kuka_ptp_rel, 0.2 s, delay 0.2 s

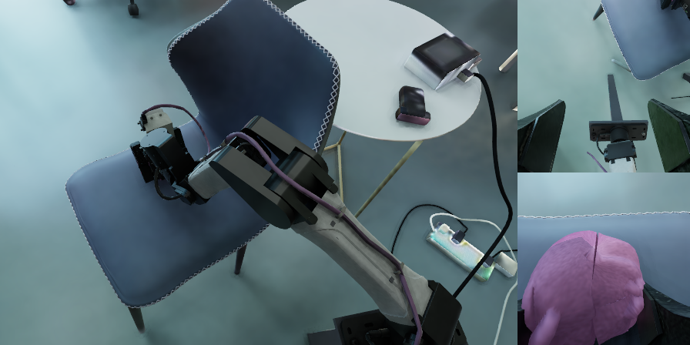R joints 43 159 97 33 15 14, 479 117 476, 79 39 -48, 39 -92 -9, 64. L joints 12 87 109 -86 6 10, 280 332 899, 45 -1 -89, 0 -100 1, 87. Camera 31 -6 1162, 47 -16 -87, -19 -98 8

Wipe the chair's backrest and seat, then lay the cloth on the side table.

R: PTP_REL {A1 2.65, A2 -2.66, A3 -9.25, A4 6.28, A5 2.39, A6 0.69}
R: GRIP(57.9)
